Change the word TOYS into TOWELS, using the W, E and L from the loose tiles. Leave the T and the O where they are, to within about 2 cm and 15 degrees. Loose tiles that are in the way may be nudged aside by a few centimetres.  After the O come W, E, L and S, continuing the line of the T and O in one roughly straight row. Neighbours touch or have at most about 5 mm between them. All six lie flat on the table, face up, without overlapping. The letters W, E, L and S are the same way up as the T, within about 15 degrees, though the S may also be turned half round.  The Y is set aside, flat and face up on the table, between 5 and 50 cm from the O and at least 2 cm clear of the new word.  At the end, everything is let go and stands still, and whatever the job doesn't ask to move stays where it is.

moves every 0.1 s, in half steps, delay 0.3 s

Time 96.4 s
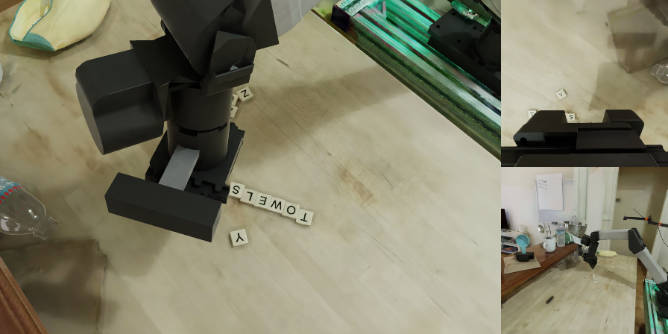C563 R485617310483597482403487522020

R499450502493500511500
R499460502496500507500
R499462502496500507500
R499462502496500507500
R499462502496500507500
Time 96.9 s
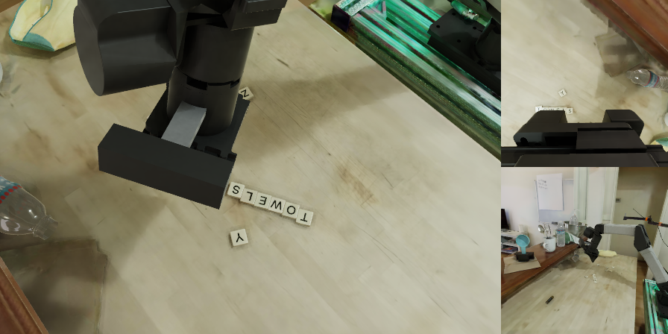C563 R484606309475594478405480522020

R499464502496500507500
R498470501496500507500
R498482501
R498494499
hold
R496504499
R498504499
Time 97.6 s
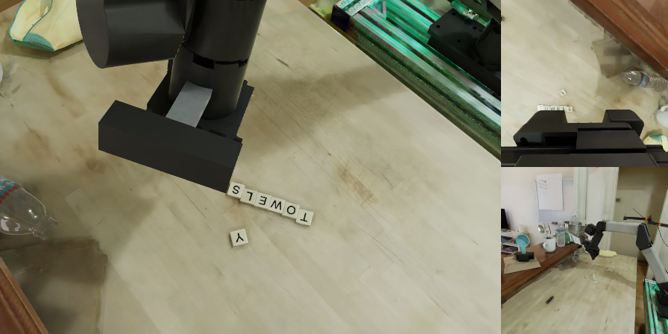C563 R485601310472593476405477523020

R498504499
R498504499
R498504499
R498504499
R498504499
R498504499
R498504499
R498504499
R498504499
R498504499
R498504499
hold
R500504500501500498540
R501504498501500498540
R501504498501500498536
R500504500501500498515
R500506500
R502506501
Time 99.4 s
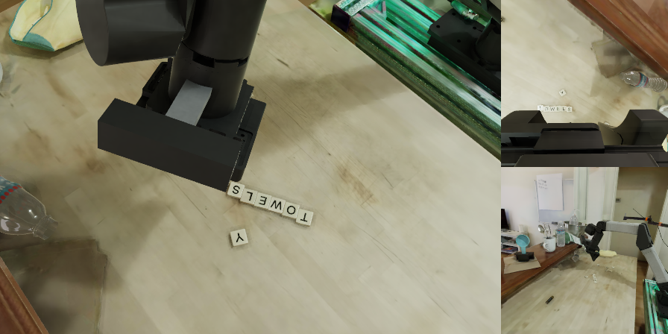C563 R484601310472593476405477523061

R502508501
R501506502
R502504501
hold
hold
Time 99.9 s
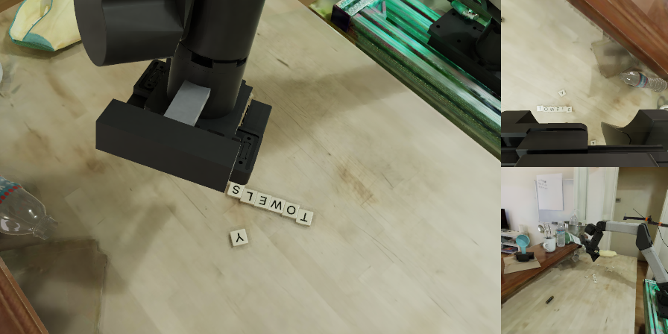C563 R484601309472593476405477523068

hold
hold
hold
hold
hold
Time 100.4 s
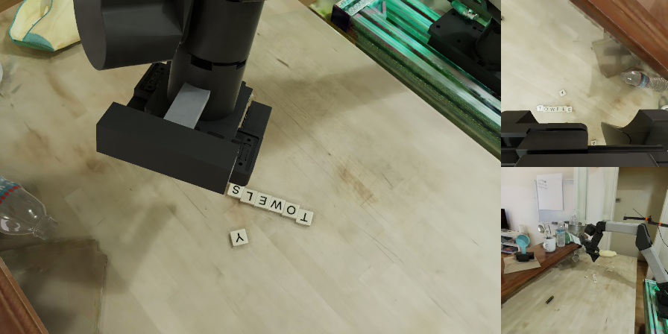C563 R484602310472593476405478523068

hold
hold
hold
hold
hold
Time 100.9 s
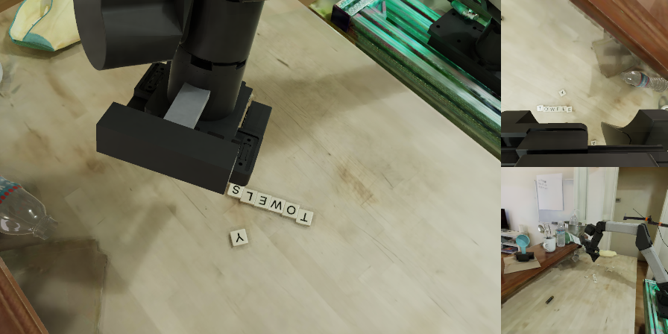C563 R484602310472593476405478523068

hold
hold
hold
hold
hold
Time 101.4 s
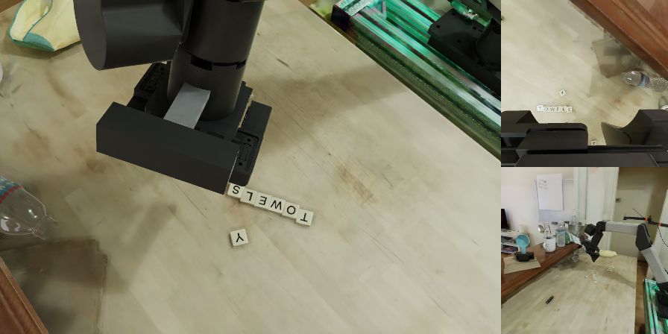C563 R484602310472593476405478523068

done
